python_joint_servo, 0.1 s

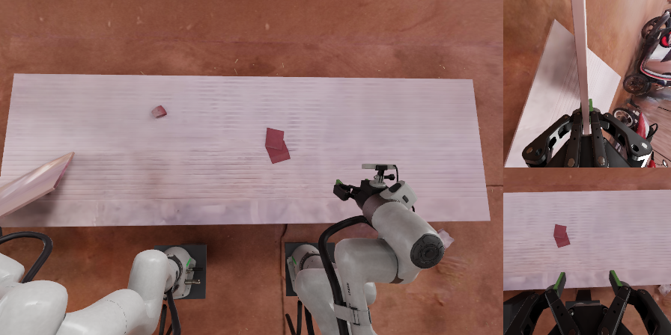R joints -3 -63 -7 -161 -4 126 -6, 344 -362 381, 46 -1 -89, 1 -100 2, 91. L joints 83 6 -9 -127 -60 150 5, 232 898 235, 56 32 -76, 66 38 65, 13. Camera 295 3 1132, 13 -5 -99, -1 -100 5
right.servo_j([-0.054, -1.103, -0.125, -2.817, -0.068, 2.193, -0.097])
right.gripper.move(0.091)
left.servo_j([1.450, 0.104, -0.164, -2.216, -1.045, 2.616, 0.083])
left.gripper.move(0.013)

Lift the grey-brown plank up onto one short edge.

left.servo_j([1.390, 0.146, -0.150, -2.026, -0.608, 2.524, -0.375])
left.gripper.move(0.000)
